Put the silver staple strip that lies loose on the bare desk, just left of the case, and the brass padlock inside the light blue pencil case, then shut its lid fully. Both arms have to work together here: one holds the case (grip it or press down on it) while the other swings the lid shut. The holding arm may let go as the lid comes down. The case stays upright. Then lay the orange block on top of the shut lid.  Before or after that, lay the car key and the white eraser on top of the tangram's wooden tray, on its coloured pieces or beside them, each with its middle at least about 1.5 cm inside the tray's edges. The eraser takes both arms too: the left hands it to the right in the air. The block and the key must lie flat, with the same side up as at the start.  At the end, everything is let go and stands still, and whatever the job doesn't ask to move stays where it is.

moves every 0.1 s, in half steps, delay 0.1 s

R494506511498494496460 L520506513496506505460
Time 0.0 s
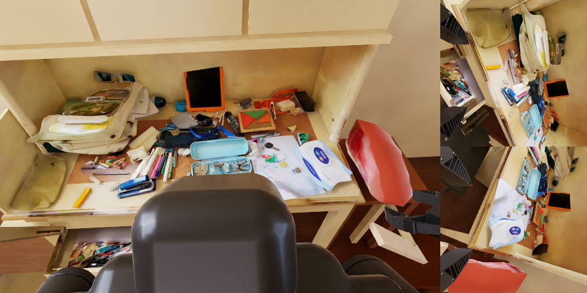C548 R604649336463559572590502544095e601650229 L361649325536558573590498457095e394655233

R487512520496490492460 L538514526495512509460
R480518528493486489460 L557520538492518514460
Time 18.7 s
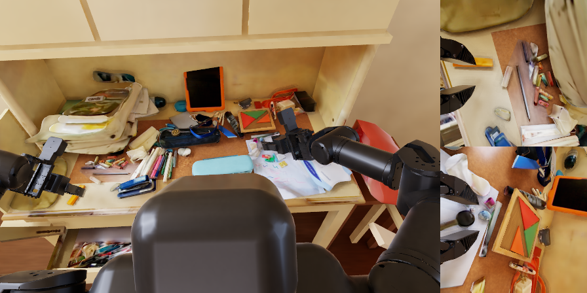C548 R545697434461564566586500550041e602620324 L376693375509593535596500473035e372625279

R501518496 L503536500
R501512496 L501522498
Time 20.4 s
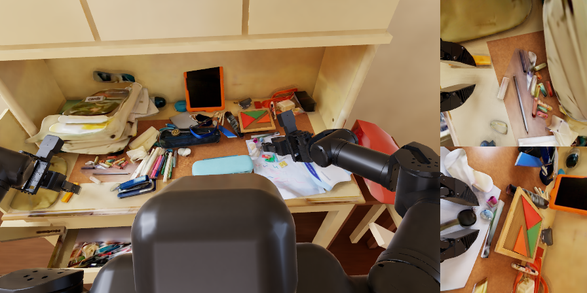C548 R545698434461564566586500550040e601621324 L370693379510593534596500473030e373624283

R501504498 L469524519
R501504498 L489528507
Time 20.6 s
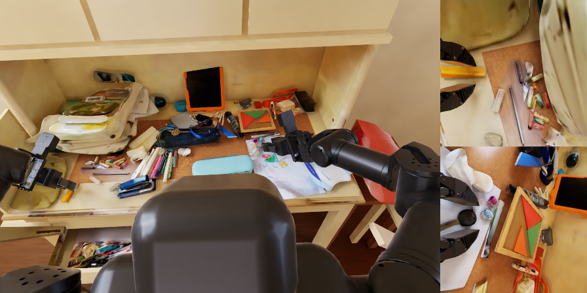C548 R545698434461564566586500550040e601621324 L365695383510593534597499474029e374625286

R501504498 L500518500
R501504498 L500508497
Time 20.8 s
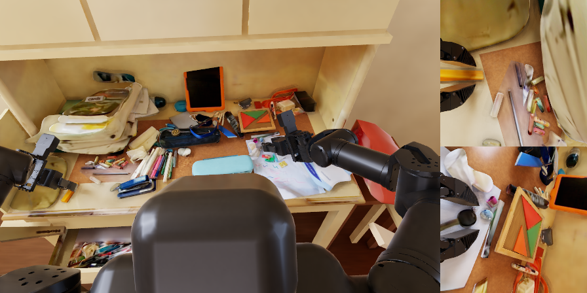C548 R545698434461564566586500550040e601621324 L365697383510593534597499474029e374625287

R501504498
R501504498
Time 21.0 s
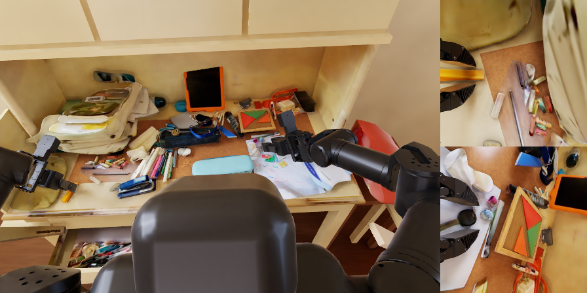C548 R545698434461564566586500550040e601621324 L365698383510593534597499474029e374625287

R501504498
R501504498
R501504498
R501504498
R501500498500500500460 L500500500500498500471
R501494498500500500460 L500502500500498500471
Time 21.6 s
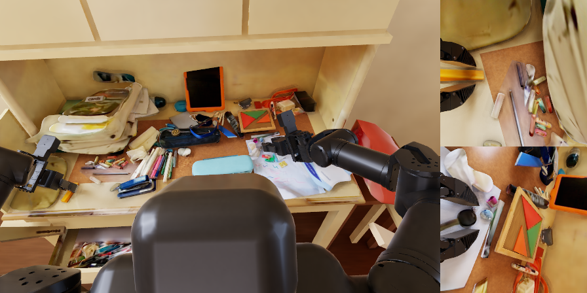C548 R545698434461564566586500550036e602621324 L365698383510593534597500475025e374626287

R504496498498500499468 L500500500500500500480
R506496499500500500469 L500502500500500500484
